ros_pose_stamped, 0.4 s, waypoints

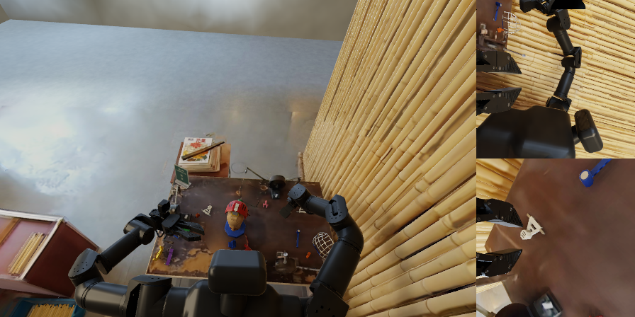R 610 -365 68, 35 -34 -87, 73 68 3, 41. L 288 159 313, -33 -93 16, -89 36 28, 25. Camera -99 -3 1261, 66 1 -75, 5 -100 2
right_pose: {position: {x: 0.6100, y: -0.3651, z: 0.0679}, orientation: {x: 0.390, y: 0.886, z: -0.089, w: 0.234}}
right_gripper: {position: 0.0415}
left_pose: {position: {x: 0.2882, y: 0.1587, z: 0.3125}, orientation: {x: 0.447, y: -0.470, z: 0.346, w: 0.678}}
left_gripper: {position: 0.0248}

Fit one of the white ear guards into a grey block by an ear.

right_pose: {position: {x: 0.6096, y: -0.3755, z: 0.0657}, orientation: {x: 0.366, y: 0.893, z: -0.099, w: 0.243}}
right_gripper: {position: 0.0419}
left_gripper: {position: 0.0256}
